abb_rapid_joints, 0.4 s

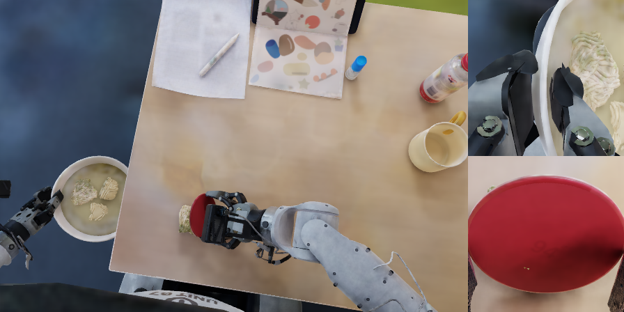R joints -74 -47 35 -105 -70 -35 14, 232 20 47, 2 86 -51, 100 -1 1, 87. L joints 120 -69 -105 -79 38 -36 -15, 231 393 -62, 75 -31 -59, 7 -84 54, 7. Camera 213 -41 920, 17 2 -98, 14 -99 0
T_ROB_R: MoveAbsJ [-73.6,-46.8,34.9,-105.5,-70.4,-35.1,14.2], vmax, fine, tool0;
T_ROB_R: g_MoveTo 86.8;
T_ROB_L: MoveAbsJ [119.7,-69.0,-105.1,-79.2,38.0,-35.7,-15.0], vmax, fine, tool0;
T_ROB_L: g_MoveTo 7.4;

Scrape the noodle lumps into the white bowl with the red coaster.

T_ROB_R: MoveAbsJ [-70.9,-60.2,31.0,-100.6,-71.5,-31.7,22.1], vmax, fine, tool0;
T_ROB_R: g_MoveTo 80.2;
T_ROB_L: g_MoveTo 0.0;
